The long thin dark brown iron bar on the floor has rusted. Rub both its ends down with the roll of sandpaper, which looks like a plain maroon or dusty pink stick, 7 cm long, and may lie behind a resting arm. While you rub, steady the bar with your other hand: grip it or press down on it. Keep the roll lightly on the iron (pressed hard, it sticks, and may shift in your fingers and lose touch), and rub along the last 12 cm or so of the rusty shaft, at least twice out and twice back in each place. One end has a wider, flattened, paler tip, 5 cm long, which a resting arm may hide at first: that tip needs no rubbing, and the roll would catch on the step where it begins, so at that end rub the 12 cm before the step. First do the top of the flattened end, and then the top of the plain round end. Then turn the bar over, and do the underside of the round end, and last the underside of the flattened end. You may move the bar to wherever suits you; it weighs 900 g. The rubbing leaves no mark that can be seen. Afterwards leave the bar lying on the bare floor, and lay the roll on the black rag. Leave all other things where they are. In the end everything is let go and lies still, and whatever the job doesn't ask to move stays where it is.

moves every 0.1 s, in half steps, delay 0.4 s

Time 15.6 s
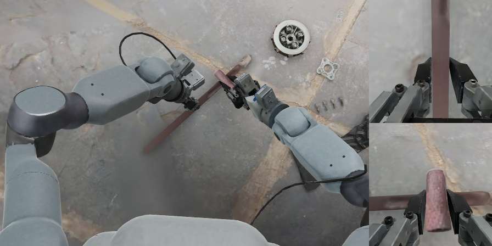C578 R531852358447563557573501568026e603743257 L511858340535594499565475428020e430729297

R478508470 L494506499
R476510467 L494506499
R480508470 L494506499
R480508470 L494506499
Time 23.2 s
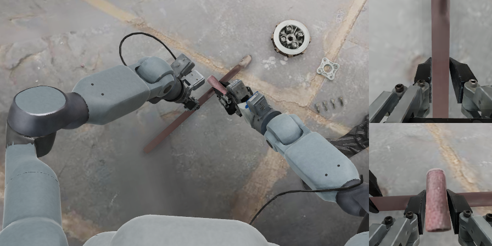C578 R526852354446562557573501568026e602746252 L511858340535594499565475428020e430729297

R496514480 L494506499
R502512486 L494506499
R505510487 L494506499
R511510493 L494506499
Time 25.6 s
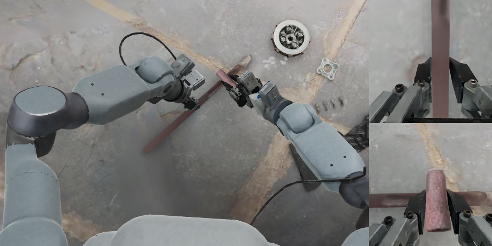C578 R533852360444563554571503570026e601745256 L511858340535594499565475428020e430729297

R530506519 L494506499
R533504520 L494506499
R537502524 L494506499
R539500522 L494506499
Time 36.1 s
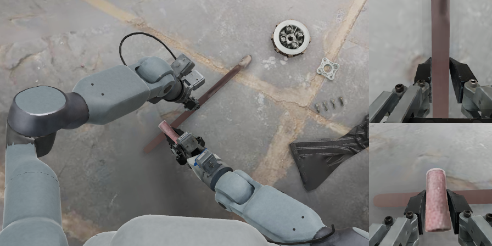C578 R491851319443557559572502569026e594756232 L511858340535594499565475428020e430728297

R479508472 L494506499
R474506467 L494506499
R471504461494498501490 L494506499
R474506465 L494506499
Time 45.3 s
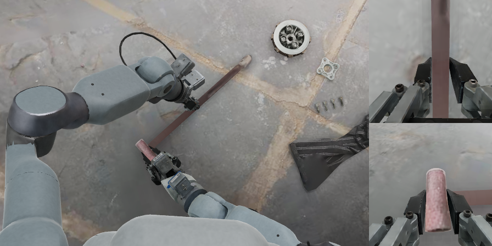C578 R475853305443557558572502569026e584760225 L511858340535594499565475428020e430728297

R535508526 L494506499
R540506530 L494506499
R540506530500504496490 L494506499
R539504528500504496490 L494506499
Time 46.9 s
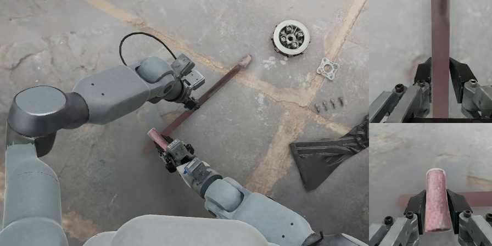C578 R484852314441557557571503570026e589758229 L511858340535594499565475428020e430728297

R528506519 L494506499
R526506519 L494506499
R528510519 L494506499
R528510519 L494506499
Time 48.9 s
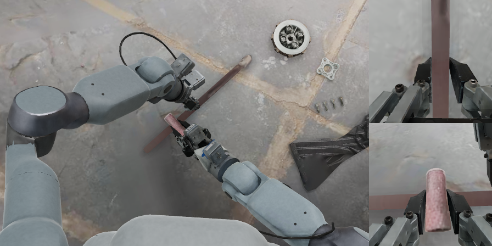C578 R495852325442557558572503569026e593756231 L511858340535594499565475428020e430728297

R476510467 L494506499
R472508463 L494506499
R474512465 L494506499
R476514467 L494506499
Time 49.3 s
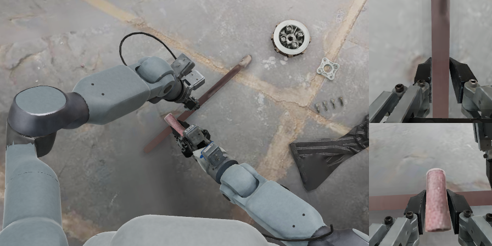C578 R495852325444557560573501568026e592757231 L511858340535594499565475428020e430728297

R476514467 L494506499
R473512461 L494506499
R473512459496496498490 L494506499
R473510459 L494506499
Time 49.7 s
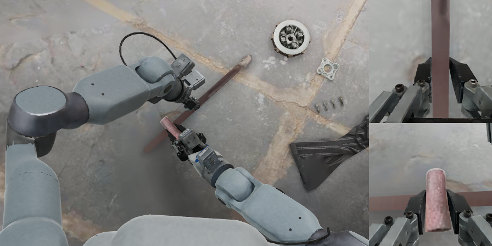C578 R492852322444557560573501568026e591757229 L511858340535594499565475428020e430728297

R475510461 L494506499
R476508463 L494506499
R476508465 L494506499
R476508467 L494506499
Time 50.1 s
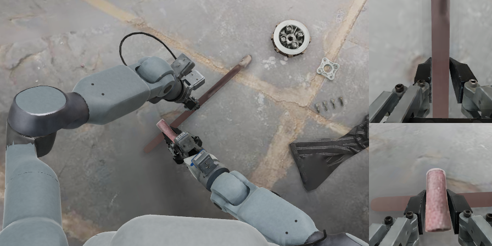C578 R489852320444557560573500568026e590758228 L511858340535594499565475428020e430728297

R478512468 L494506499
R478510468 L494506499
R478508468 L494506499
R476506465 L494506499
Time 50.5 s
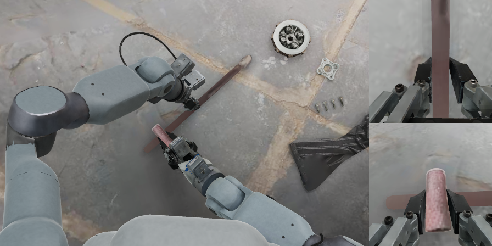C578 R486852316444557560573501568026e589758227 L511858340535594499565475428020e430728297

R476506465 L494506499
R478504468 L494506499
R479506472 L494506499
R479508472 L494506499
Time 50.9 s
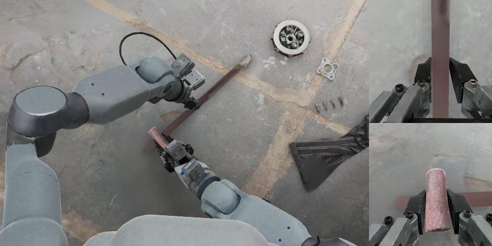C578 R483852313444557560573501568026e587759226 L511858340535594499565475428020e430728297

R481510476 L494506499
R483514476 L494506499
R481512472 L494506499
R478508466 L494506499
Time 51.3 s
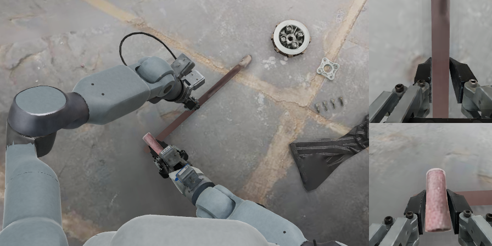C578 R480852310443557559573501569026e586760225 L511858340535594499565475428020e430728297

R476508463 L494506499
R487508473 L494506499
R503510494 L494506499
R515510506 L494506499
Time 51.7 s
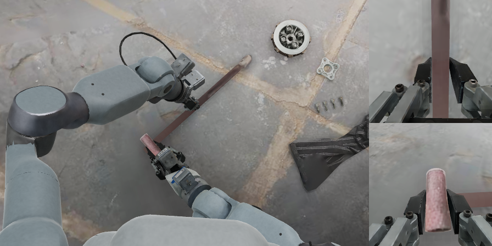C578 R478852309444557560573500568026e584760224 L511858340535594499564475428020e430728297

R519510512 L494506499
R524508517 L494506499
R531506521 L494506499
R535506526 L494506499
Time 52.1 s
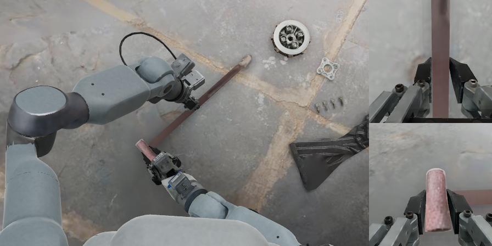C578 R475853306442557558572502569026e584760223 L511858340535594499564475428020e430728297

R540508530 L494506499
R539508528 L494506499
R539508528 L494506499
R541508527500504496490 L494506499
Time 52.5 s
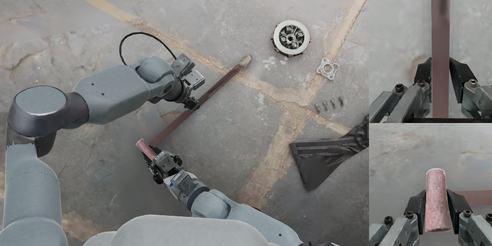C578 R476852306441557557571503570026e585760224 L511858340535594499564475428020e430728297

R535510524 L494506499
R533512522 L494506499
R533510522 L494506499
R537508526500504496490 L494506499
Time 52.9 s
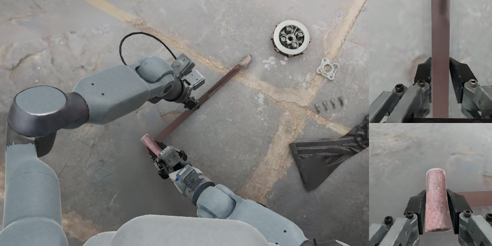C578 R480852310441557557571503570026e586759225 L511858340535594499564475428020e430728297

R539508526500504496490 L494506499
R535508522 L494506499
R533510520 L494506499
R533510520 L494506499
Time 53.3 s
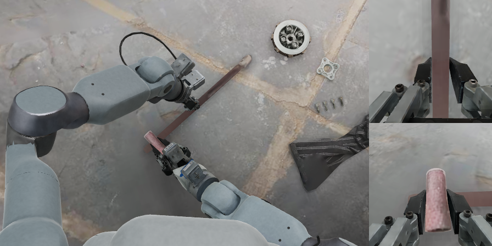C578 R482852312441557557571504570026e588759227 L511858340535594499564475428020e430728297

R535510520 L494506499
R537510522 L494506499
R535510522 L494506499
R533508520 L494506499
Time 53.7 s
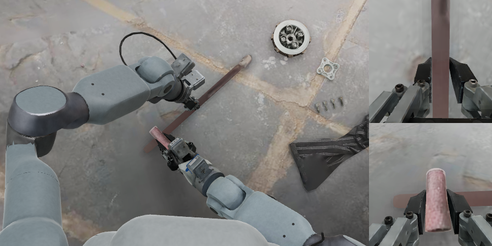C578 R485852315441557557571504570026e589758228 L511858340535594499564475428020e430728297

R535508522 L494506499
R535508520 L494506499
R533508520 L494506499
R533508520 L494506499
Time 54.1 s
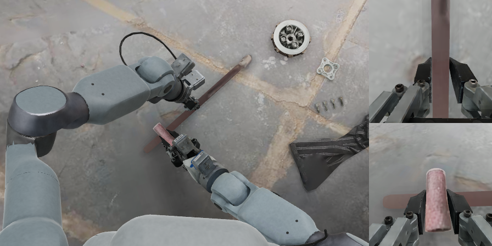C578 R488852318441557557571504570026e590758229 L511858340535594499564475428020e430728297

R533506520 L494506499
R533510520 L494506499
R528512517 L494506499
R528512517 L494506499
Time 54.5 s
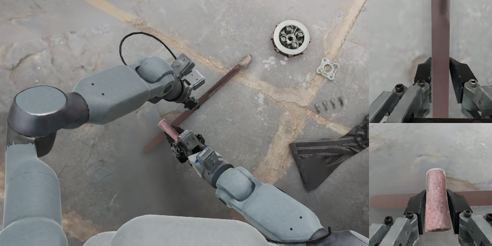C578 R491852321441557557571503570026e592757230 L511858340535594499564475428020e430728297

R533508520502504496490 L494506499
R537506524501504494490 L494506499
R537506522499504494490 L494506499
R541510523499504494490 L494506499
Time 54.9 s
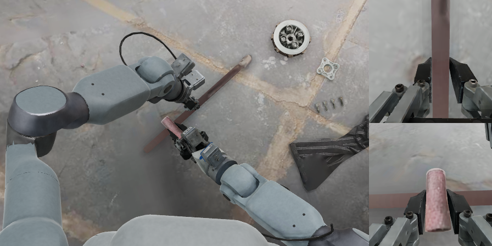C578 R493852323441557557571504570026e593756231 L511858340535594499564475428020e430728297

R533506522 L494506499
R517506508 L494506497
R513506505 L494506497
R513506505 L494506499
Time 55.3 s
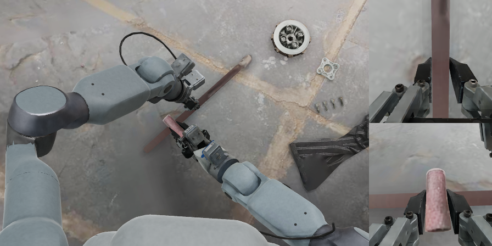C578 R496852325441557557571503570026e593756231 L511858340535594499564475428020e430728297

R513506505 L494506499
R500500500500500500490 L494506499
L494506499
L494506499
L494506497
L494506497
L494506499
L494506499
L494506499
L494506499
L494506497
L494506499
L494506499
R512486484500496500490 L494506499
R524470467500492500490 L494506499
R521478441500470500490 L494506499
R505492425500448502490 L494506497
R512502428500442500490 L494506497
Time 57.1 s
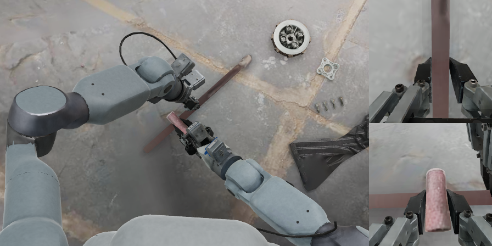C578 R498852326442557558571502570026e595755232 L511858340535594499564475428020e430728297

R518506431500442498490 L494506499
R518508429500444498490 L494506499
R518510431500446498490 L494506499
R512518448500458498490 L494506499
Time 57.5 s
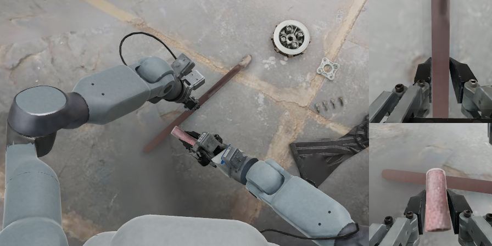C578 R502849314429557541551502586026e605749233 L511858340535594499564475428020e430728297

R510526467500470500490 L494506497
R502530480500484500490e477516509 L494506499
R499532492e476518499 L494506499
R496522496 L494506497
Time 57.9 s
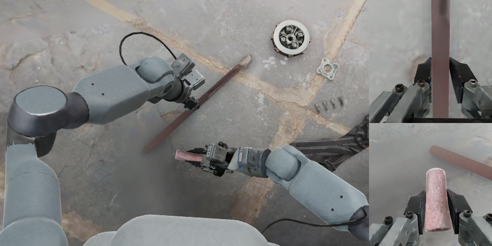C578 R505850300419558510514502599026e609745241 L511858340535594499564475428020e430728297

R495516494 L494506499
R498508496 L494506499
R495502494 L494506497
R493500495 L494506499
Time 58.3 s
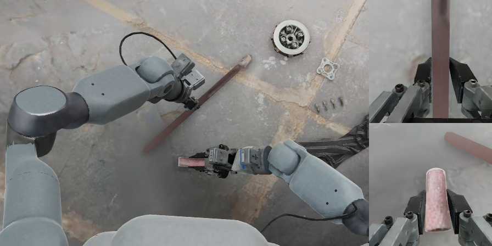C578 R506856297419558502504502600026e605746244 L511858340535594499564475428020e430728297

R493500495 L494506499
R493500495 L494506499
R493500495 L494506499
R493500495 L494506499
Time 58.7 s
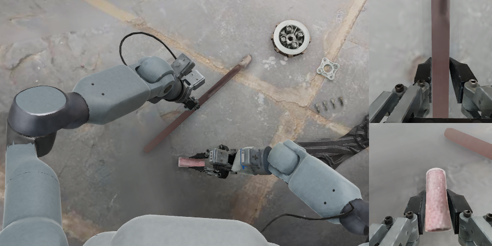C578 R507857298419558502504502600026e604747244 L511858340535594499564475428020e430728297

R495500494 L494506499
R495500494500500502531 L494506499
R495500494500500500531 L494506499
R496500496500500500527 L494506499
R496498500500500502509 L494506497
L494506497
L494506499
L494506499
L494506499
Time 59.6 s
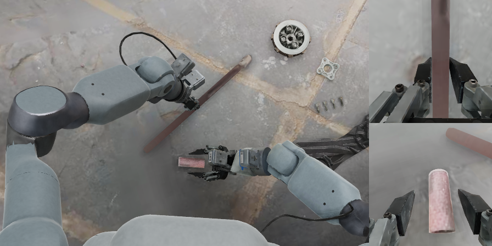C578 R506857297419558502504502600055e604747244 L511858340535594499564475428020e430728297

L494506499
L494506497
R522476499 L494506499
R542454497 L494506499
R561432503494502503500 L494506499
R557418504489504507500 L494506499e505488511
R538426518476510515500 L494472497e484468518
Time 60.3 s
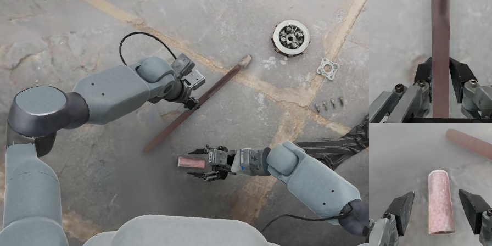C578 R506856297418558502504502600056e605747244 L511858340535594499564475428020e430728297

R518438530462516522500 L492440497
R510448537457518525500 L507408493492494481490
R513456539453520526500 L534388494487486459490
R511456539453520526500 L531392488482478448490
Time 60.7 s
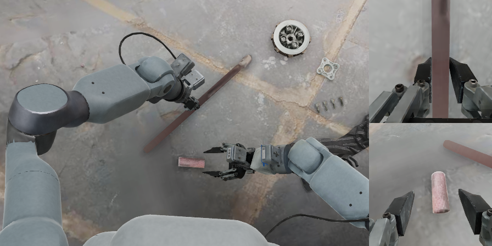C578 R517843296416554500507511599056e614740241 L510858340534594499565476428020e429727298

R511458539453520526500 L522404483479474444490e424480470
R511456539453520526500 L522412479477474442490e436492465
R510456537453520526500 L519416474477476442490
R510456535453520528500 L520412478477474440490
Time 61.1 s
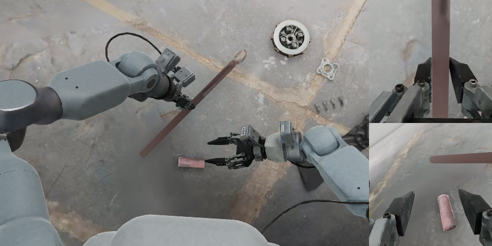C578 R518831302406535496513545588056e612741244 L508844336547588495566461435020e416720297

R508456535453520528500 L518410482477472440490
R508458533453520526500 L517408486477472442490
R508456531453518526500 L513410486477472442490
R505454530451518528500 L510408485477472440490
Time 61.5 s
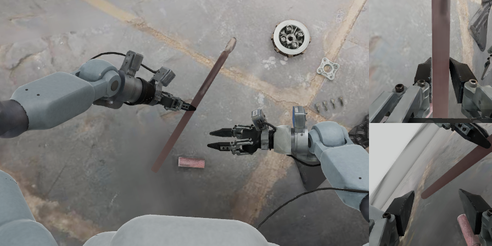C578 R519821309401514501512575565056e608744246 L509828331577563493555428457020e403720289

R505452530451520530500 L508408485477472440490
R503460522461516525500 L507420489480476450490
R502468518468512518500 L505428493485480457490
R504476516475508513500 L506438499490484467490e500526466
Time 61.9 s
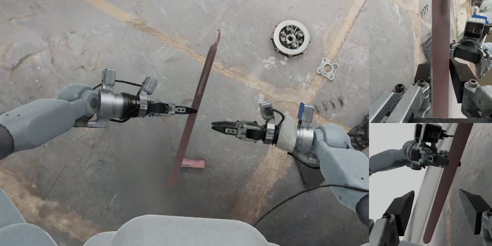C578 R520811316401497514501595533056e606746244 L510813325596528502528406480020e396725279

R503480508483506510500e518486502 L508446501495488472490e501522472
R500492504493504505500e517486508 L507458505498494482490
R497502492 L509466511501496488490
L510470515503498492490
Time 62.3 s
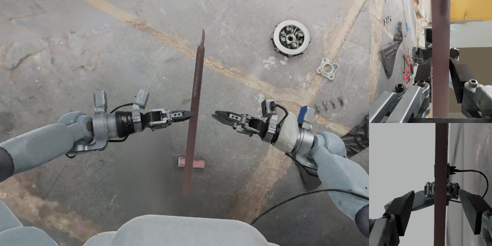C578 R520803321405486528487599506056e607747239 L510802321599501516501400497020e395731271

L508470513503498492490
L508472513503498494490
L508470513503498494490
L506470513503498492490
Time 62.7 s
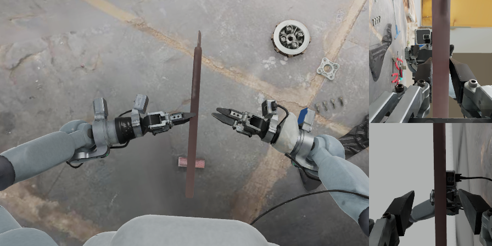C578 R520801322406484531484599501056e608745239 L510800320598495519494400500020e395734267

L506470513503498492490
L506470513503498492490
L508472513503498494490
L508472513503498494490
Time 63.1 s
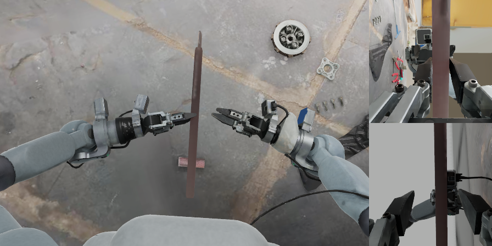C578 R520801321406484531484599501056e609745239 L510800320598495519495400500020e395734267

L508470513503498492490
L508470513503498492490
L508470513503498492490
L508470513503498492490
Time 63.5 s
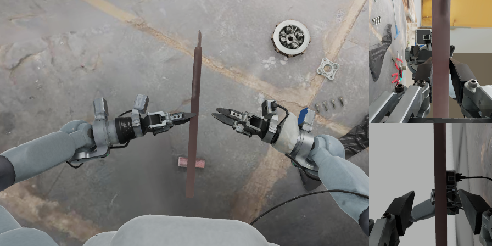C578 R520801322406484531484599501056e609745239 L510800320598495519495400500020e395734267

L508470513503498492490
R487498508 L508470513503498492490
R476496515 L508470513503498492490
R458488523 L508470513503498492490
R453484526e493496531 L505480509
R456484521e498492532 L504488504
R461492509 L504490504
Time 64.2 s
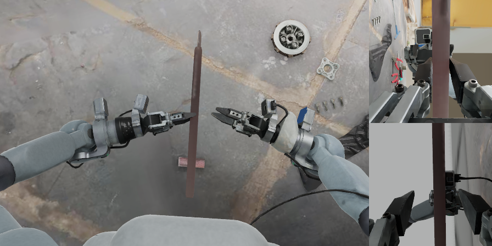C578 R519801322406485531484599501056e608745240 L510799321598494519494400499020e395734267

R472496503 L502492504
R478494504 L502492504
R488496503e504492516 L502492504
R494496501e506492513 L502492504
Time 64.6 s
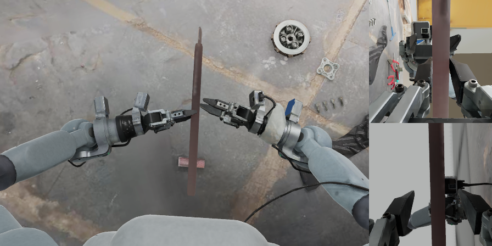C578 R511799327406485531484599501056e607745245 L510797321598492520492400499020e396734267

R498500496 L502492504
L502492502
L502494502
L500494502
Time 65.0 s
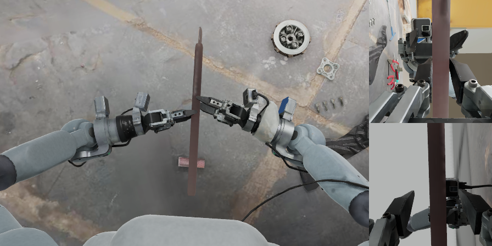C578 R508798328406484531484599501056e606745247 L511797321598491520492400499020e396734267

L500494504
L500494504
R500500498500498500460 L500494504
R500502498500498500460 L500496502
R500500502500500500460 L500496502
R498500500500500500474 L500496502
R498500500500500500481 L500496502
